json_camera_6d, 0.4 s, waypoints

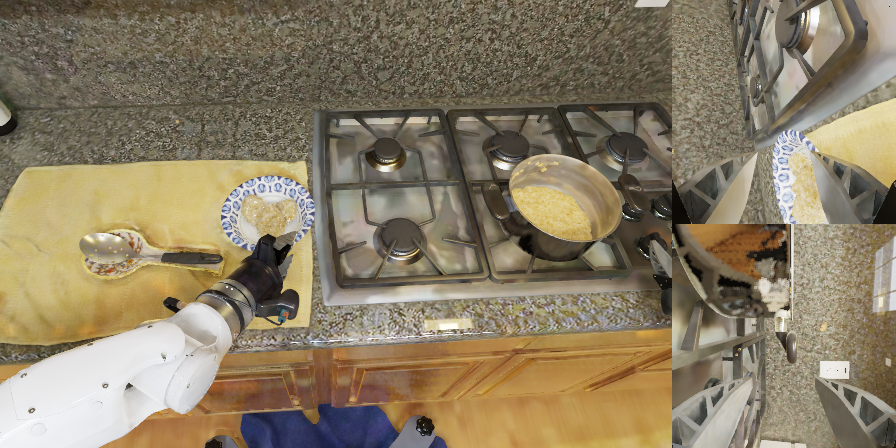R 576 24 753, -18 -79 59, 1 -60 -80, 46. L -76 40 761, 42 -41 81, -21 83 52, 42. Camera 770, 2 -54 -84
{"right": {"position": [0.576, 0.024, 0.753], "rotation": [-0.984, 0.141, -0.111, 0.005, -0.597, -0.802], "gripper": 0.046}, "left": {"position": [-0.076, 0.040, 0.761], "rotation": [0.884, 0.389, -0.260, -0.210, 0.826, 0.523], "gripper": 0.042}}

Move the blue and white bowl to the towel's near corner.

{"right": {"position": [0.576, 0.024, 0.753], "rotation": [-0.984, 0.141, -0.111, 0.005, -0.597, -0.803], "gripper": 0.046}, "left": {"position": [-0.182, 0.060, 0.788], "rotation": [0.929, 0.320, -0.188, -0.242, 0.907, 0.345], "gripper": 0.041}}
